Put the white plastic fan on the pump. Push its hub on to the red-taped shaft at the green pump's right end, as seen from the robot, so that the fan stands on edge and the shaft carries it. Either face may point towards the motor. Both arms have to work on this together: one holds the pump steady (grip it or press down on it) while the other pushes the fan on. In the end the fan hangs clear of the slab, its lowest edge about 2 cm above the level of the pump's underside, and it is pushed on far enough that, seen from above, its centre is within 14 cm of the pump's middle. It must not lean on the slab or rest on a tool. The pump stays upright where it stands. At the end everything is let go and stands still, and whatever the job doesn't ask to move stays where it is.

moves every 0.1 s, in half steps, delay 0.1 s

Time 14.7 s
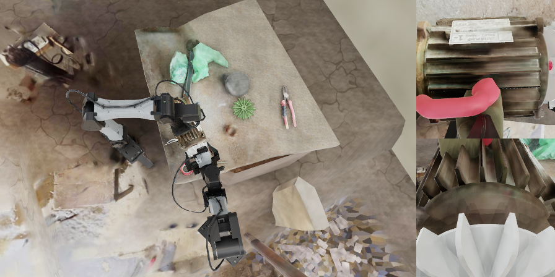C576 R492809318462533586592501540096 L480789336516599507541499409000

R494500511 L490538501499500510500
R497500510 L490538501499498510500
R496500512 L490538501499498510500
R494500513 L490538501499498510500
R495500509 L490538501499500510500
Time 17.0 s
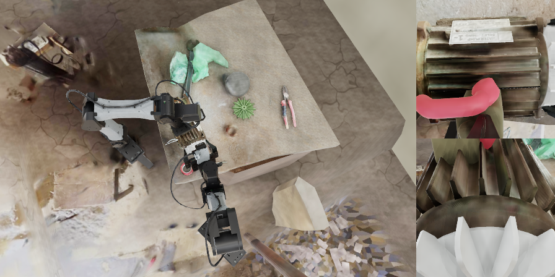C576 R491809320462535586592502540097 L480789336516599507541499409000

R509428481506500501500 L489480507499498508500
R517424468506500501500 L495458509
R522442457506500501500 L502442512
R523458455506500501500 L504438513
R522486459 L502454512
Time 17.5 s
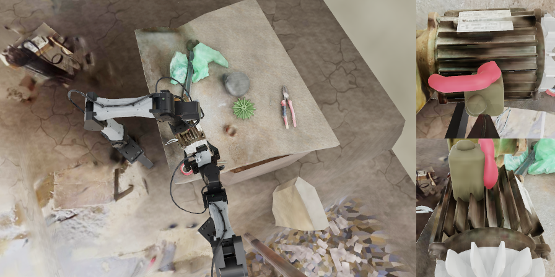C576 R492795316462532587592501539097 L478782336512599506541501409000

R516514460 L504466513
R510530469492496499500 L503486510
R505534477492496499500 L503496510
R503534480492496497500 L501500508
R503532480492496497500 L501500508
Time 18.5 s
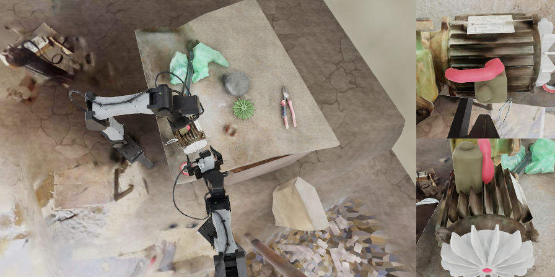C576 R495795310462532587592501540097 L479777337513599507541501409000

hold
hold
hold
hold
hold
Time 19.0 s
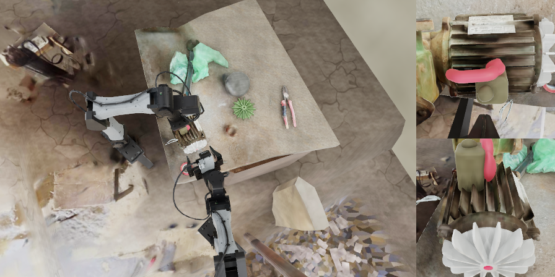C576 R495795310461532586591501541097 L479777338512599507541501409000

hold
hold
hold
hold
hold
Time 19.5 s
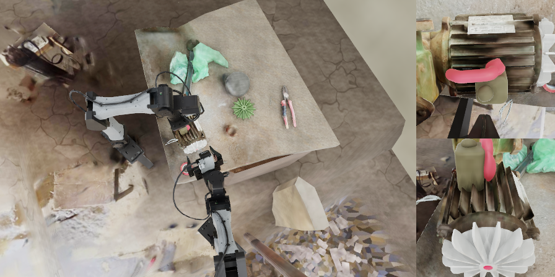C576 R495795310461532586591501541097 L479777338512599507541501409000

hold
hold
hold
hold
hold
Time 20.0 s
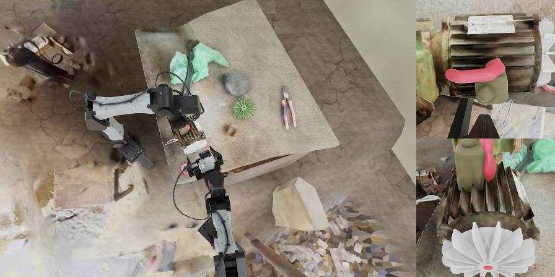C576 R495795310461532586591501541097 L479777338512599507541501409000

done
